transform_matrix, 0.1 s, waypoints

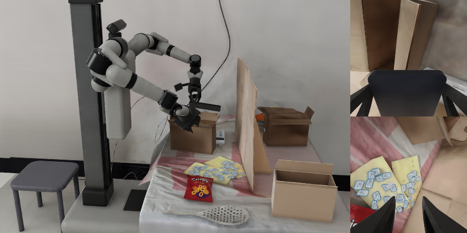R 364 -203 209, 30 57 -77, 64 47 60, 33. L 346 174 198, 3 -61 -79, -2 79 -61, 81. Camera 450 -1750 826, -10 93 -34, 99 11 0
right matrix: -0.706 0.642 0.301 0.364 0.674 0.475 0.567 -0.203 0.221 0.602 -0.767 0.209; gripper: 0.033
left matrix: -0.999 -0.022 0.035 0.346 -0.039 0.793 -0.608 0.174 -0.014 -0.609 -0.793 0.198; gripper: 0.081

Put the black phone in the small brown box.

right matrix: -0.754 0.600 0.268 0.366 0.623 0.523 0.582 -0.179 0.209 0.606 -0.768 0.220; gripper: 0.035
left matrix: -1.000 0.004 0.027 0.344 -0.014 0.765 -0.644 0.154 -0.024 -0.644 -0.765 0.212; gripper: 0.040
